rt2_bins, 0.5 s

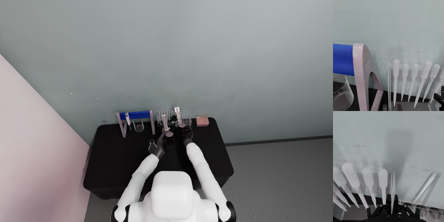R 787 -64 149, 88 20 -43, 22 -97 0, 5. L 692 58 169, 86 27 -42, 30 -95 0, 21. Camera -70 22 1251, 64 -1 -77, -3 -100 -1

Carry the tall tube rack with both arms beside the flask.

0 124 123 128 128 126 150 255 156 139 114 129 128 132 211
